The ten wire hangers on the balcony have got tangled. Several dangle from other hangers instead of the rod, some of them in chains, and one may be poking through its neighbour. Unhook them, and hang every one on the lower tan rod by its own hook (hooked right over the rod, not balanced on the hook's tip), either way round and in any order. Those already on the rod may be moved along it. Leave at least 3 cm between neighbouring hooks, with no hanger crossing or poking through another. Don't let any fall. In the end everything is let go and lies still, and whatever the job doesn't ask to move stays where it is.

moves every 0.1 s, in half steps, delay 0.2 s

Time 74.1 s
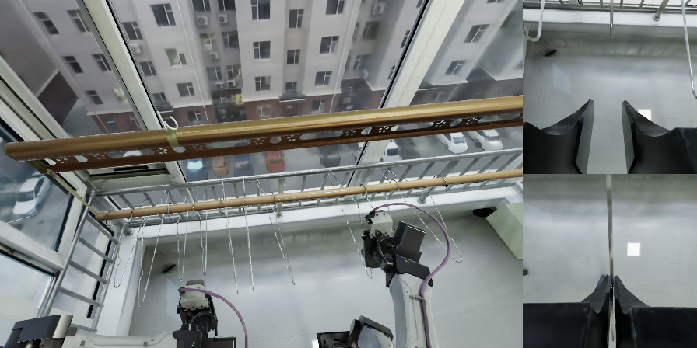C551 R576692328490571569599502511003 L452696295493549587600500508029

R514498509502506494498
R508498506
R506498504
R502498504
hold
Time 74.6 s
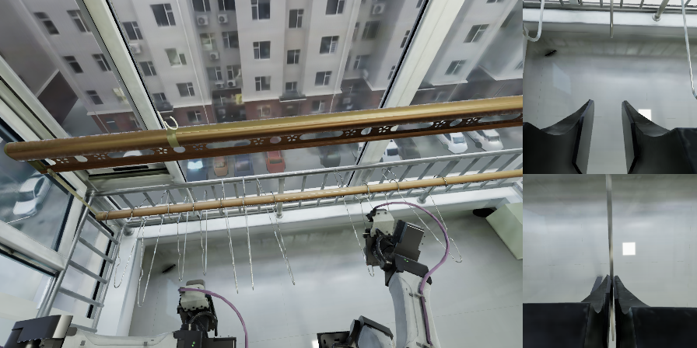C551 R579692329496571570600499507003 L452696295493549587600500508029

hold
hold
R498498502500500500528
R498498502500500500528
R498498500500500500521
hold
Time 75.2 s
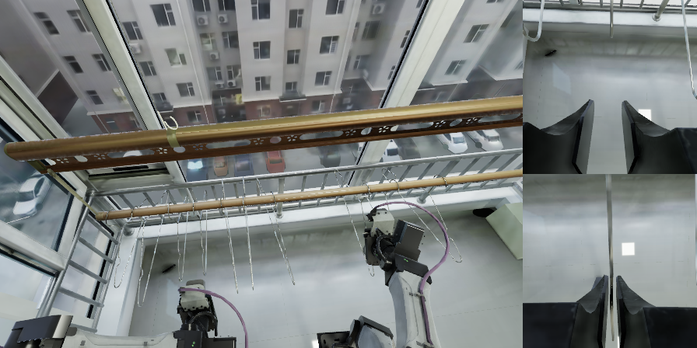C551 R579692330496571570600499507028 L452696295493549587600500508029

hold
hold
hold
R501486488
R501474476
